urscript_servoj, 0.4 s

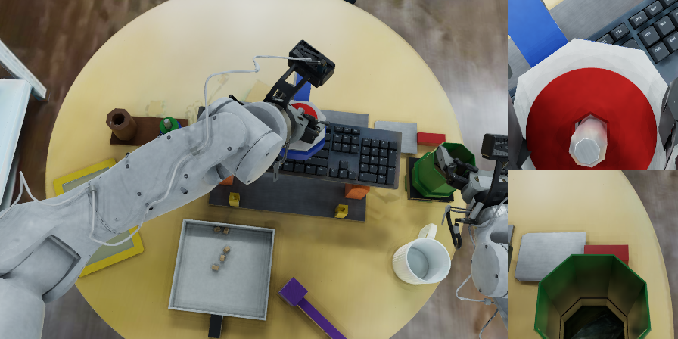R joints -69 -28 61 -108 -30 25 17, 549 -330 223, 93 7 -37, 8 -100 0, 114. L joints 25 -72 -30 -87 37 23 -59, 563 -18 248, 59 -38 -71, -54 -84 1, 72. Camera 221 22 918, 31 5 -95, 16 -99 0
servoj([-1.2072, -0.4934, 1.0563, -1.8817, -0.5196, 0.4443, 0.3009]) # right
rq_move(14) # right
servoj([0.4338, -1.2553, -0.5196, -1.5176, 0.6521, 0.3937, -1.0211]) # left
rq_move(103) # left

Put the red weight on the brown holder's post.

rq_move(12) # right
servoj([0.4101, -1.2528, -0.5349, -1.5322, 0.6483, 0.3998, -1.0416]) # left
rq_move(191) # left
